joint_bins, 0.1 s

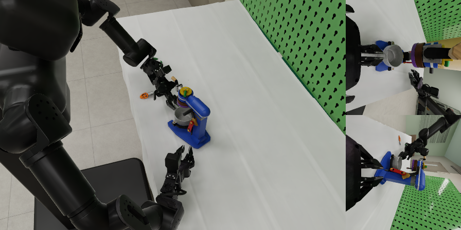R joints -34 -45 93 -66 -45 -47 8, 432 -112 75, 53 83 -17, 85 -51 14, 21. L joints -53 54 -103 -83 54 -15 -19, 445 132 62, 34 -80 -50, -92 -39 0, 10. Camera 242 -662 1050, 14 60 -79, 97 -23 0

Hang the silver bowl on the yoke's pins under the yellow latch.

128 128 128 128 128 128 128 53 127 129 128 126 128 129 129 0
